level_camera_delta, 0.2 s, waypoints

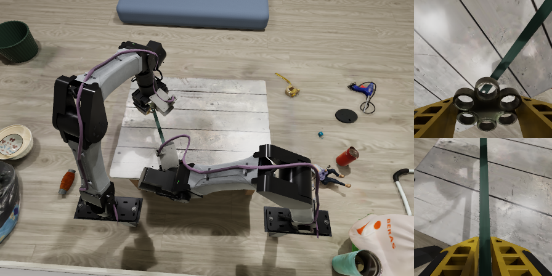R -117 767 288, -24 72 65, 94 1 33, 12. L -188 733 508, 0 100 0, -62 0 -78, 60. Camera 1137, 1 89 45, 100 -1 0

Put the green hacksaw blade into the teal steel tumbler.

R502503500500501499488 L500500500500500500490
